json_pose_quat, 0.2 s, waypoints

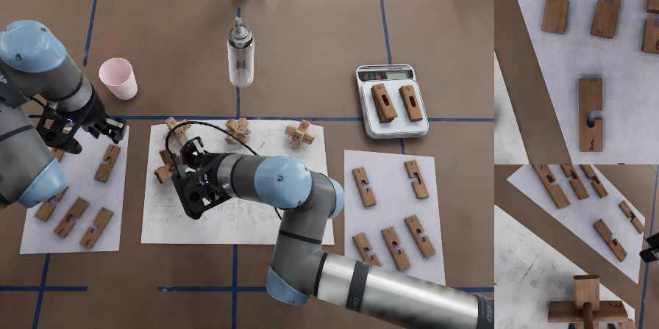R 443 102 74, 33 62 -72, 74 31 60, 32. L 520 280 66, 0 0 -100, 29 96 0, 46. Camera 182 -25 809, 34 -1 -94, 0 -100 1
{"right": {"position": [0.443, 0.102, 0.074], "rotation": [0.007, -0.452, -0.808, -0.377], "gripper": 0.032}, "left": {"position": [0.520, 0.280, 0.066], "rotation": [0.001, -0.145, -0.989, 0.000], "gripper": 0.046}}

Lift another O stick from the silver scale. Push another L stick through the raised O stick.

{"right": {"position": [0.444, 0.049, 0.120], "rotation": [0.027, -0.515, -0.783, -0.348], "gripper": 0.042}}
